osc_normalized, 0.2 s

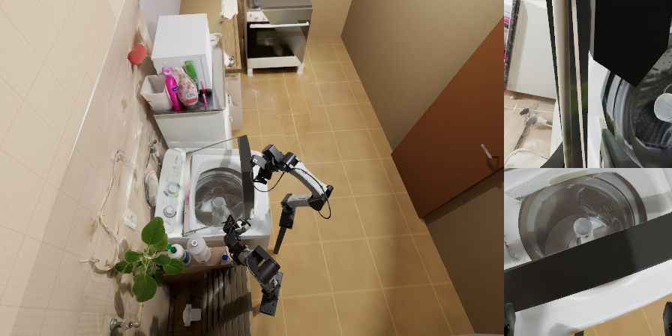R 213 -272 779, 61 0 -79, 1 -100 0, 98. L 302 -55 606, 39 -90 -18, -41 0 -91, 17. Camera 59 395 1939, 14 -50 -85, -96 -27 0

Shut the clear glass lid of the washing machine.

[0.000, 0.000, 0.000, 0.000, 0.000, 0.000, -0.99, -0.044, -0.014, -0.168, 0.105, -0.098, -0.020, 0.71]
